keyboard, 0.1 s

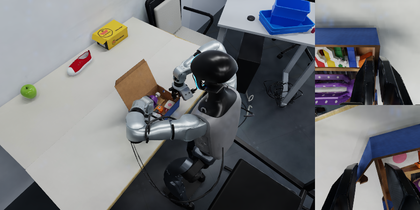R 107 895 708, 2 100 -2, -82 0 -57, 35. L -43 895 535, 1 100 0, -62 0 -78, 5. Camera 958, 0 81 59, 100 0 0

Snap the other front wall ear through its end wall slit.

R> a1 q3 x11 L> x4
